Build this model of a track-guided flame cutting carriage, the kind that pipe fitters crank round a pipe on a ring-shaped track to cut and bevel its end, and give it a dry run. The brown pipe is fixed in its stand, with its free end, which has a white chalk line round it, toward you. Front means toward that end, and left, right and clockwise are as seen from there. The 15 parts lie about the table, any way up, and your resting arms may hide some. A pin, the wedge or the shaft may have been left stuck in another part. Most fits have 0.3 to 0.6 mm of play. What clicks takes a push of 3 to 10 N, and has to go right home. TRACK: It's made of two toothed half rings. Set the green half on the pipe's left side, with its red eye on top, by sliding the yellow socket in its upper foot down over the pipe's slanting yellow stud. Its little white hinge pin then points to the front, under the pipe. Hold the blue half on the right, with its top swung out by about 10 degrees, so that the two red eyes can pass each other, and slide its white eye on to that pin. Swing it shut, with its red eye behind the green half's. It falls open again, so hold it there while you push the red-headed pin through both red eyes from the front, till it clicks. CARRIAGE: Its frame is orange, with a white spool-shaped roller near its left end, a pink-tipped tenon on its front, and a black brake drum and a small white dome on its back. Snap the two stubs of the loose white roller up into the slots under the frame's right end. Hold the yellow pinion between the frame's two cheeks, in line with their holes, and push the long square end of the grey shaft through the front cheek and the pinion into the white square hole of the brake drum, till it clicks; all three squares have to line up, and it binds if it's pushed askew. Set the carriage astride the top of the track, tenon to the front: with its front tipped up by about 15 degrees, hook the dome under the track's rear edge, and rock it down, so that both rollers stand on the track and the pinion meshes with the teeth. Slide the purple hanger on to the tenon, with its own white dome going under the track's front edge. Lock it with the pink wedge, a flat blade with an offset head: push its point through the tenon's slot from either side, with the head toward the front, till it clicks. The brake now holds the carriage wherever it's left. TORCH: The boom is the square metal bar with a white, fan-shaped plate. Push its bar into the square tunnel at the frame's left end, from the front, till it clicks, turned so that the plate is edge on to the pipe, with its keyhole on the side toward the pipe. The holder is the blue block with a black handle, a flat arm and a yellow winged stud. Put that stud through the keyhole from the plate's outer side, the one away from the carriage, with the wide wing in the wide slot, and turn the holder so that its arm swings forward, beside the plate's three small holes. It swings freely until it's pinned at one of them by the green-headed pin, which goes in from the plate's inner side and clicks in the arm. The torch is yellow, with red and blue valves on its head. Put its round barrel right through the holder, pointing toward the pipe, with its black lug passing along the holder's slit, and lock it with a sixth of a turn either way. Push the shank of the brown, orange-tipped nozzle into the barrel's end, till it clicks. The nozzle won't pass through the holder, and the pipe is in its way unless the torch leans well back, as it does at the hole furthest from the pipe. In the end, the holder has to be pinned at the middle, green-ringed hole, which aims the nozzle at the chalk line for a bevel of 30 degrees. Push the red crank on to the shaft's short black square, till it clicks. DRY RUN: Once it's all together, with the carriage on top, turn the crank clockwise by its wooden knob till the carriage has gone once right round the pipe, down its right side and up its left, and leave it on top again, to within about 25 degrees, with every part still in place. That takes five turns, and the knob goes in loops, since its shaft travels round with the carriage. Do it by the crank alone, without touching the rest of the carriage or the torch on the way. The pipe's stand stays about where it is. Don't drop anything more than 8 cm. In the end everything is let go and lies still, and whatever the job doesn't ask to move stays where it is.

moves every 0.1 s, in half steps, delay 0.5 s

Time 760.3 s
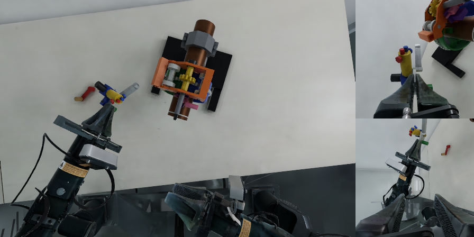C588 R494602214412524541527596502050 L457611261538528588548576455005

R494502571514510458500 L475540497468474473496
R503502576514512458500 L482540493468476470496
R508500579514514458500 L486538491468476470496
R517496582514518458500 L493536487468480467496
R523494585514518458500 L499532484469484469496
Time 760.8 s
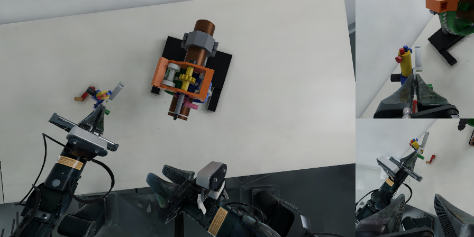C588 R487604225423545545555583510050 L448622261524546586567556451005

R521494558510514473500 L509528483470486467496
R516494530506508486500 L514526483469484466496
R508492511503504494500 L520520483470486465496
R506490506 L524518482470486465496
R504490504 L533510482472488460496
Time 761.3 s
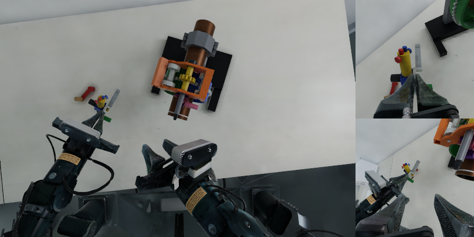C588 R487605240443561555578562512050 L445632257520562576584529454005

R504490504 L535504482475490460496
R503492503 L540498486476490459496
R503494503 L544492487476492459495
R501496501 L547484490479494456496
L548476492479494453495
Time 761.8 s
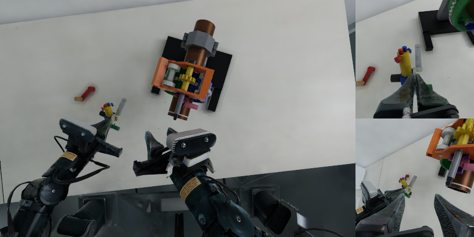C588 R489605245451564559584554511050 L448638251529572563592498460005

L550468496482496453495
L549460499483496452495
L549452501487498450495
L549446504490498450495
L545436509494498449495
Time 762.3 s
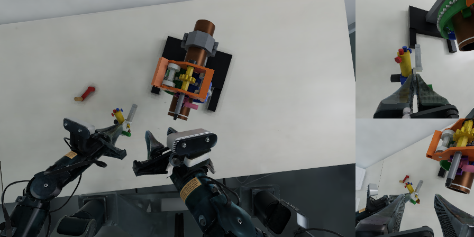C588 R489604245452564560584553510050 L456638247544572553590469469006

L540432511496498450495
L528448511497500463495
L523452511500500469495
L520454511503500472495
L517454511503500472495
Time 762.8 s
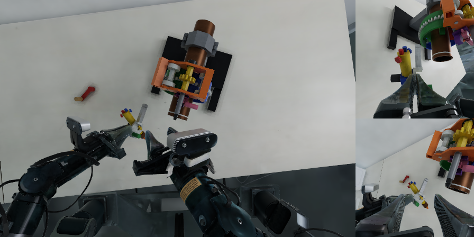C588 R489604245452564560584554510050 L466631246564559549574436480006

L516458510503502475495
L511468506503502483495
L513478510503502489495
L513484513503504494495
L514488517503504494495
